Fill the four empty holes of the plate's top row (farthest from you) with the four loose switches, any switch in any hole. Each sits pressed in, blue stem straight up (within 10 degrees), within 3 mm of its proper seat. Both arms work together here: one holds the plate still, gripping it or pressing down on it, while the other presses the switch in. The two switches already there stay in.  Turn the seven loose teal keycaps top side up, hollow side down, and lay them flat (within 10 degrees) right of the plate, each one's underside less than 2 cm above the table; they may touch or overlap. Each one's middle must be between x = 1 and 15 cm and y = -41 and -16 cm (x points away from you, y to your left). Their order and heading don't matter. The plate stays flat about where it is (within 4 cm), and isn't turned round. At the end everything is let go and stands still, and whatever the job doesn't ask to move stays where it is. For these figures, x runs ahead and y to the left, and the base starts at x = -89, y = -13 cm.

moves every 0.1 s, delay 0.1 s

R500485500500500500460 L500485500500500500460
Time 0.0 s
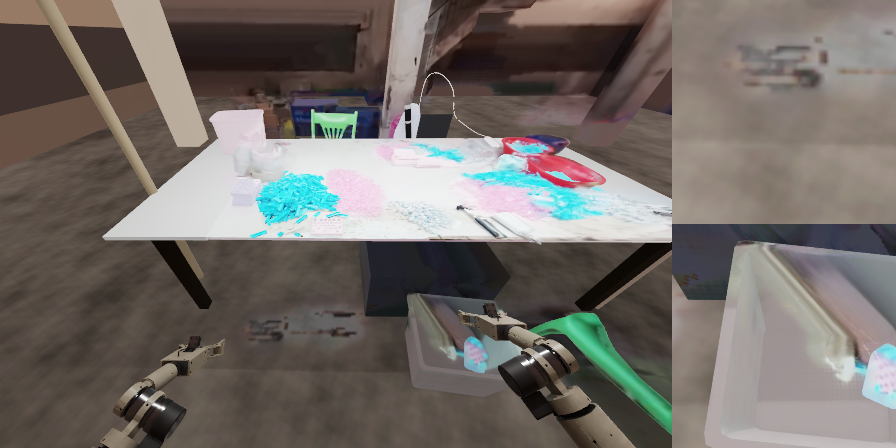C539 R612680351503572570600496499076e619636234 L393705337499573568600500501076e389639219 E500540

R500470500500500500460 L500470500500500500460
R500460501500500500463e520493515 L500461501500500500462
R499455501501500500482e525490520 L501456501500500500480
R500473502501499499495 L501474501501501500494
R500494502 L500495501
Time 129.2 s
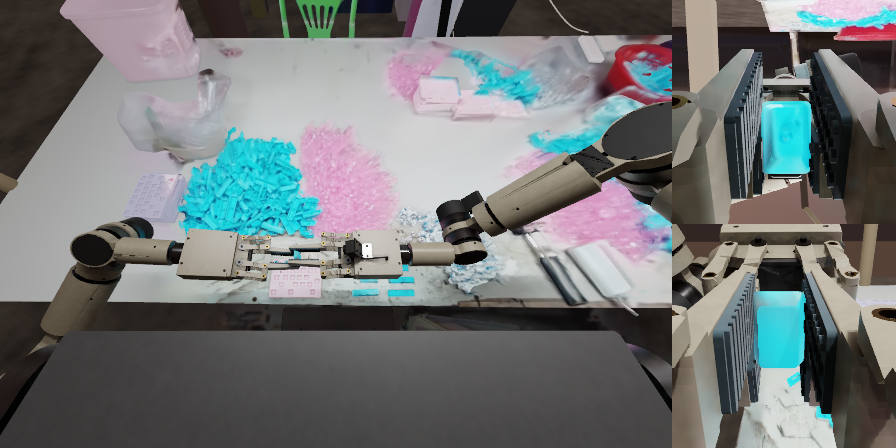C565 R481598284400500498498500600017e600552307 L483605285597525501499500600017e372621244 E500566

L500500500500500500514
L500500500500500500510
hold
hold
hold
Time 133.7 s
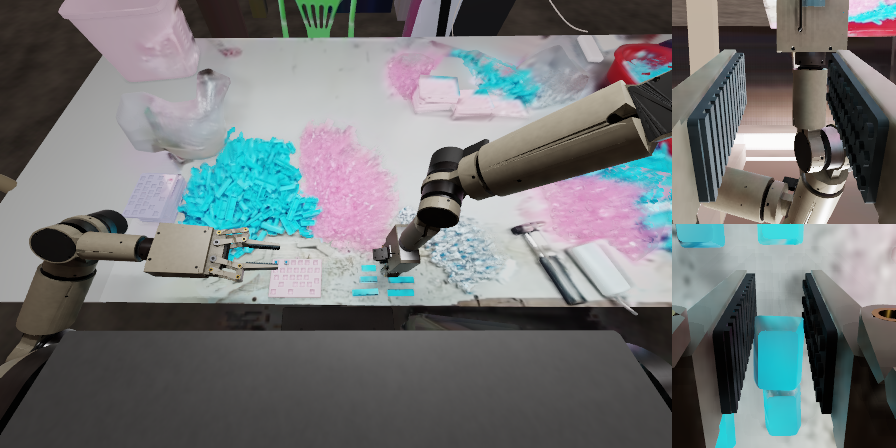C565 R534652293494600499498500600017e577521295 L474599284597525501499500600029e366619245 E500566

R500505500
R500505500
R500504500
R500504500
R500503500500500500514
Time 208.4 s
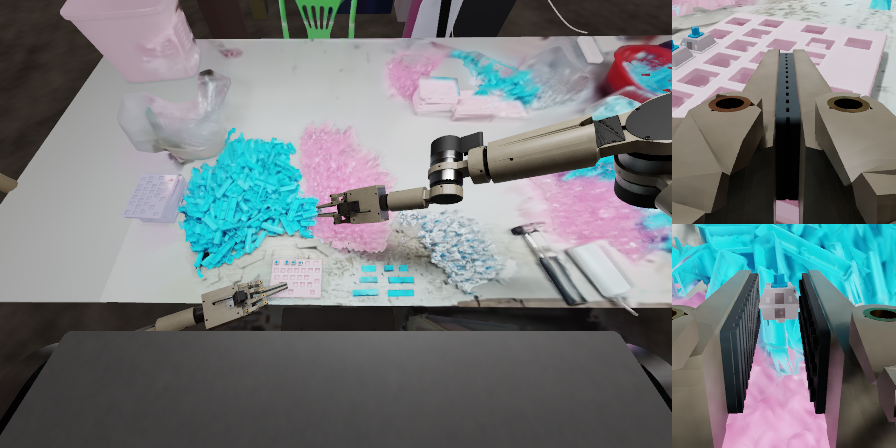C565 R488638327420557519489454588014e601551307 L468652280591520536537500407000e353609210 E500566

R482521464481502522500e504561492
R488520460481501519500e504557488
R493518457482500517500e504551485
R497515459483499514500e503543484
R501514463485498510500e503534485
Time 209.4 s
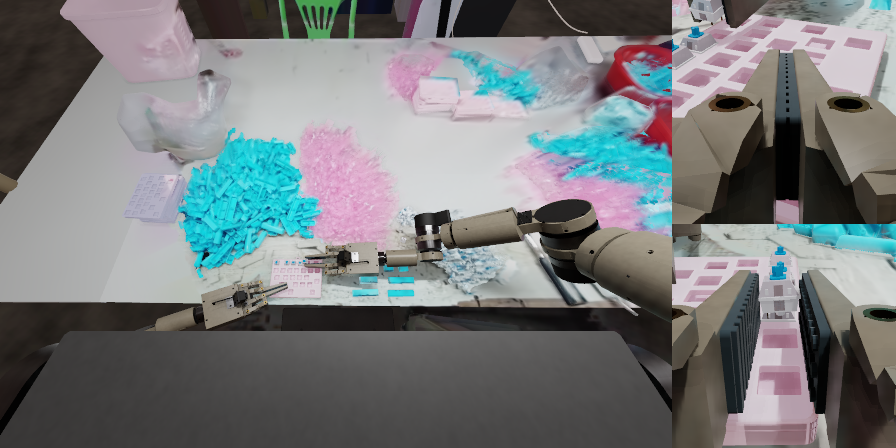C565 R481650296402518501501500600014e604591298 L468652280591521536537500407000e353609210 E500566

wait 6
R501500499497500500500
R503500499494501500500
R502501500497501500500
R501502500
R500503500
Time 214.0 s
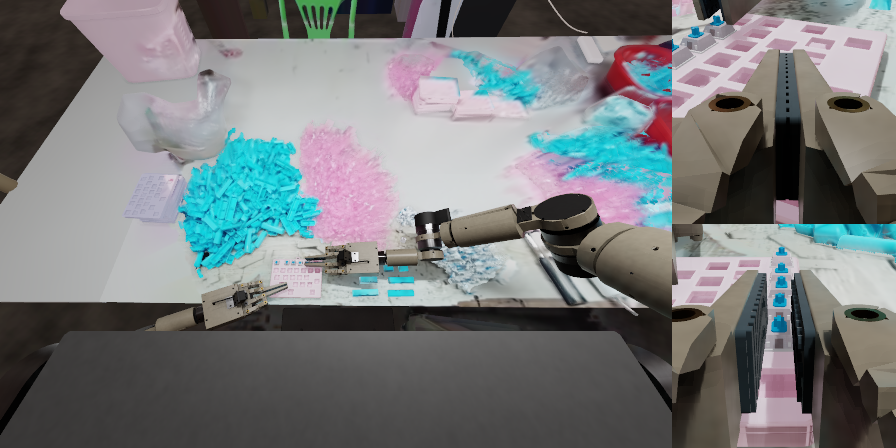C565 R481650296402519500500500600009e602588299 L468652280591521536537500407000e353609210 E500566

R500502500
R500502500
R500502499
hold
R500502500
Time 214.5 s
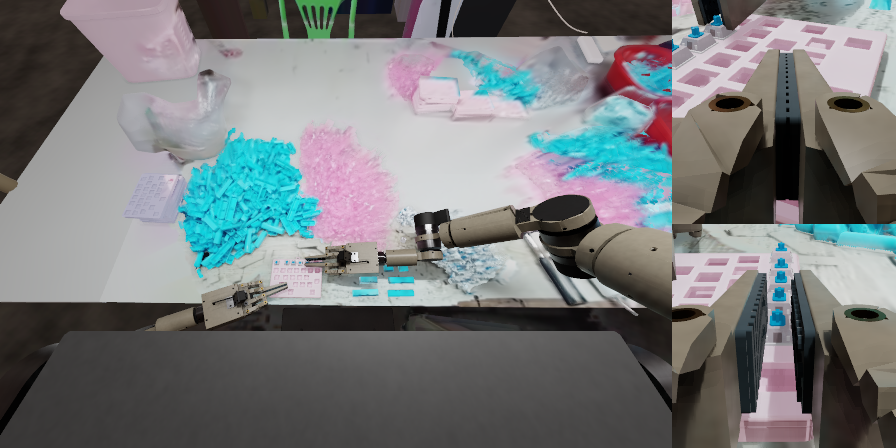C565 R481651296402519500500500600009e602589299 L468652280591521536537500407000e353609210 E500566

R500500500
hold
hold
hold
R500498500
R500496500
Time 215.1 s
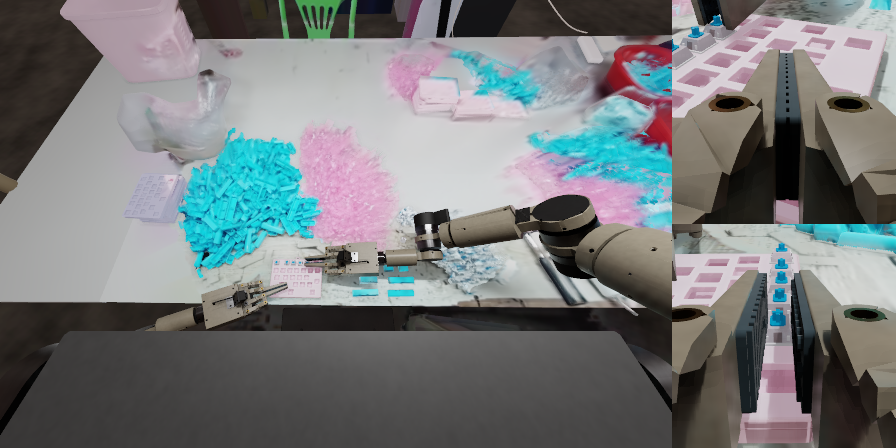C565 R481650296402519500500500600009e602588299 L468652280591521536537500407000e353609210 E500566

R500494500
R500493500
R500492500500500500512
R500492501500500500512
R500495501500500500509
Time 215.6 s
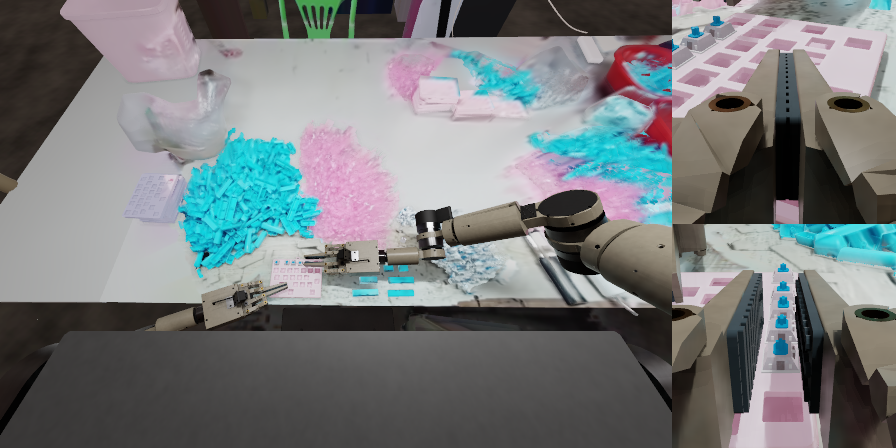C565 R481646296402519500500500600019e603586300 L468652280591521536537500407000e353609210 E500566

hold
hold
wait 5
R500499503499501499500e500498501
R499496512496503497500e500489505
R499492521492505494500e498478510
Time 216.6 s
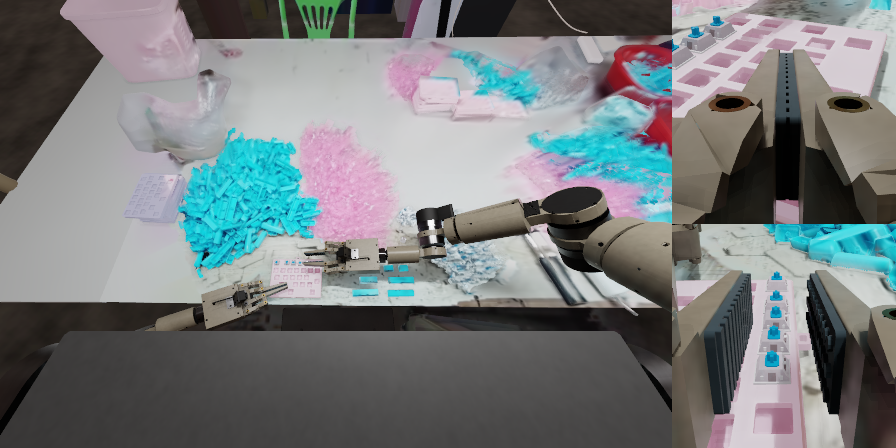C565 R481645298402520501502502600020e604583301 L468652280591521536537500407000e353609210 E500566

R500487528489507490500e498465513
R502483532486509487500e498455514
R507480531483512486500e498447513
R513480525481514484500e497441509
R520480518481515483500e497438504
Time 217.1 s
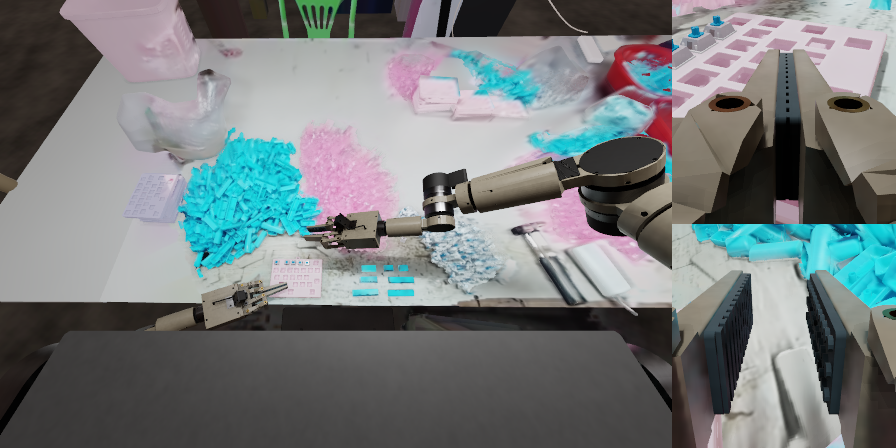C565 R483638313411544510523526594020e603561307 L468652280591521536537500407000e353609210 E500566

R527480510481517483500e498436499
R534482502481518482500e497437493
R540483495483518481500e497439488
R542485489485518482500e497445485
R540485487487517484500e498453483
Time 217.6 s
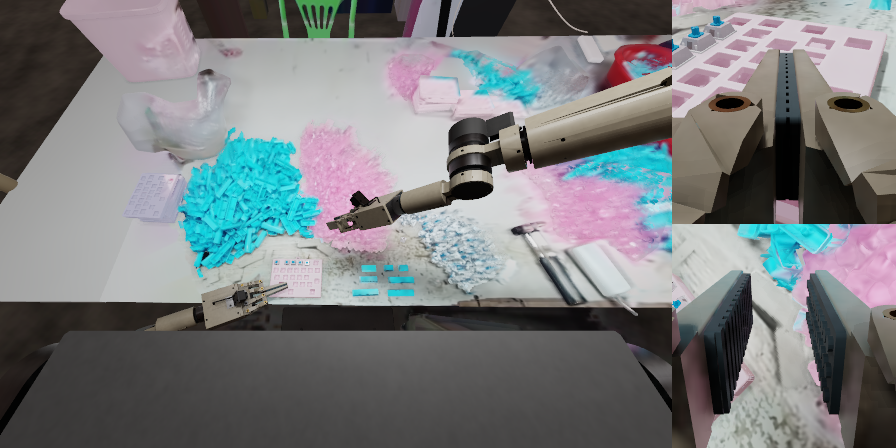C565 R501629315437577514564540565020e601529304 L468652280591521536537500407000e353609210 E500566

R535488486490515487500e499463484
R528491488493511490500e499473487
R515495493497506495500e499485492
R505498498e500495497
hold
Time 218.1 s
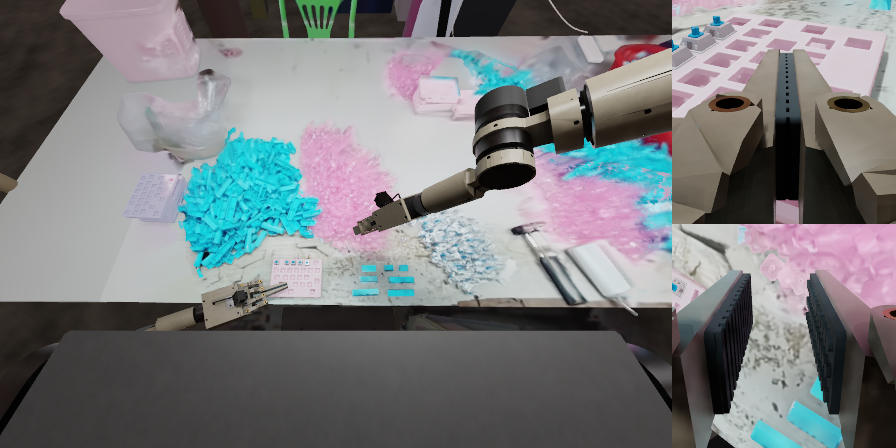C565 R516624309456589514583534545020e601513298 L468652280591521536537500407000e353609210 E500566

hold
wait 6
R502503503499501499500e501503502
R508508513498505497500e501508504
R516514524497509494500e501513507
R523520530495512491500e500518509
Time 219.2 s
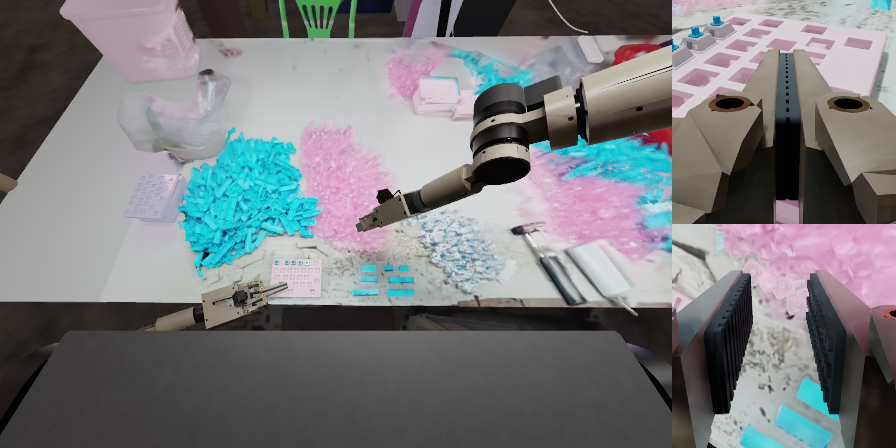C565 R519626313460591514586532539020e601515299 L468652280591520536537500407000e353609210 E500566

R528524530492514489500e499523511
R534527527488516488500e500527512
R536528518485516489500e500530511
R536526509483517490500e501532510
R533523500481516492500e500532509
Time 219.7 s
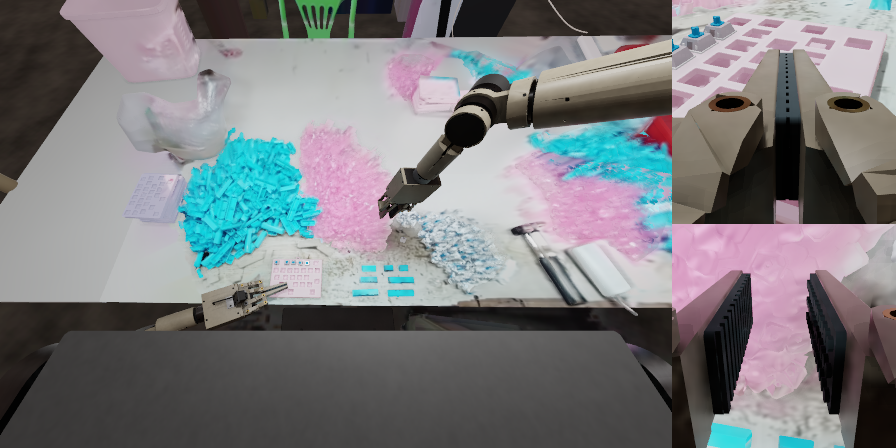C565 R537640326484599502599516506020e601529305 L468652280591520536537500407000e353609210 E500566

R529519493479516493500e500532507
R522514488480514495500e499530506
R516510485482511498500e500526504
R512506486485509499500e501522503
R507503489488507500500e501517502
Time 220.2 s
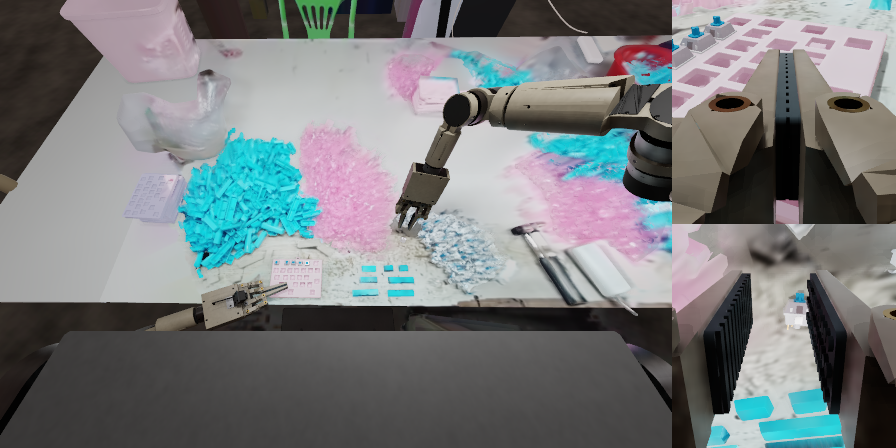C565 R550648321491594469597502477020e601544308 L468652280591520536537500407000e353609210 E500566

R503502493493504501500e500510501
R501502498e500503500
hold
hold
hold
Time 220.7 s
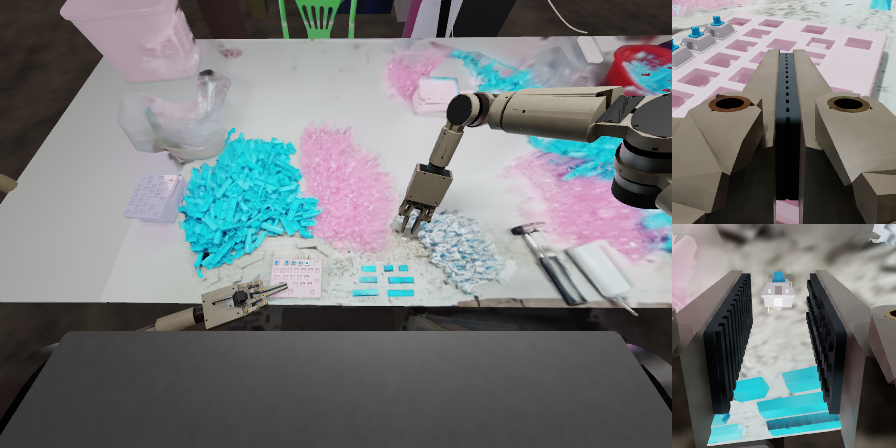C565 R552648319488591461596500472020e601548308 L468652280591521536537500407000e353609210 E500566

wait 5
R499504498
R498509496
R498510495
R498510495
R499508496
R499505498
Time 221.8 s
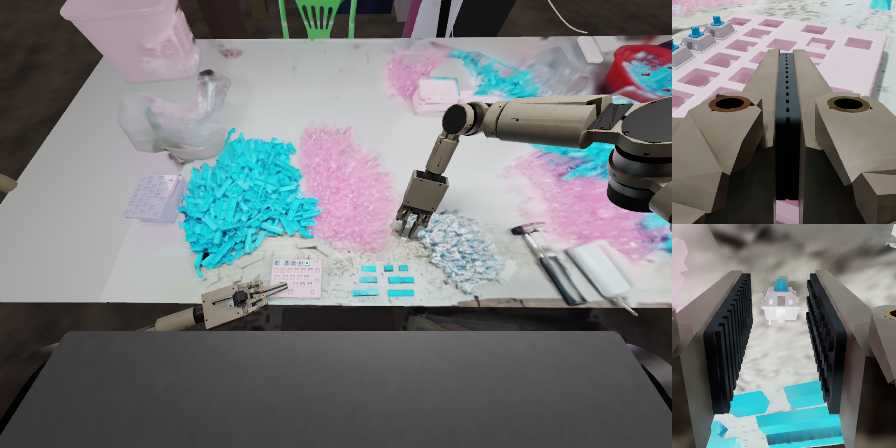C565 R551652317488591461596501472020e601550308 L468652280591521536537500407000e353609210 E500566

R499504498
R500504498
R500504498
R499504498
R500503499499501500489
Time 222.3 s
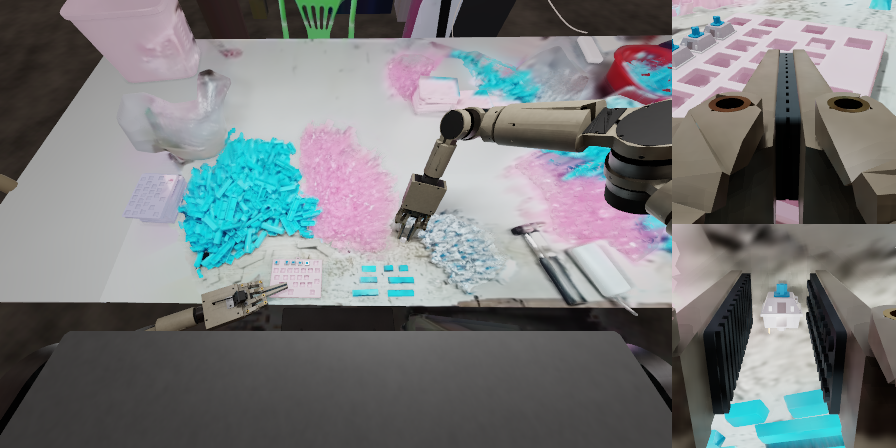C565 R551655316488591461596501472020e601551308 L468652280591521536537500407000e353609210 E500566

R500501500499500500489
R500500500500500500493
hold
hold
hold
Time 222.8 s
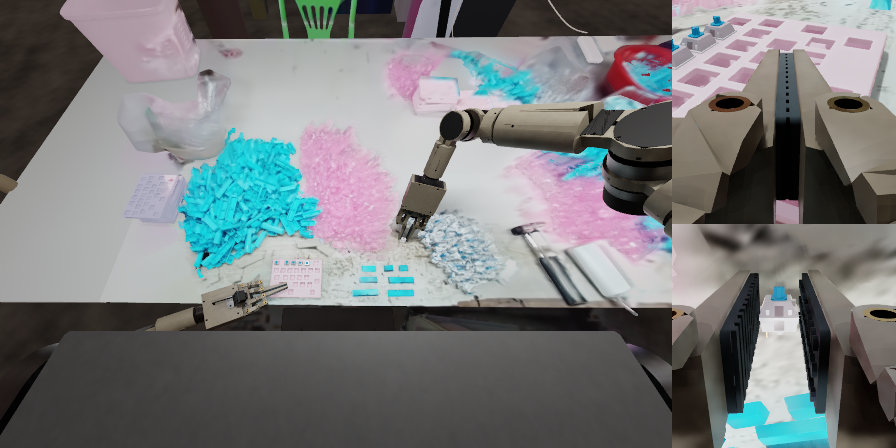C565 R551655316488591461596500471014e601551308 L468652280591521536537500407000e353609210 E500566

R500495500500500500505
R500490500
R500485500
R500481500
R500478500
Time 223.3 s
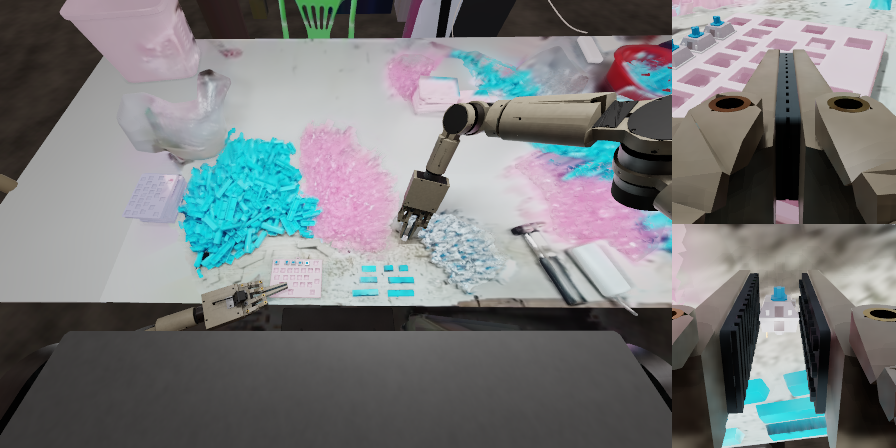C565 R551650315488591461596500471014e602548308 L468652280591521536537500407000e353609210 E500566

R500476500
R500487501
R500498501
hold
hold
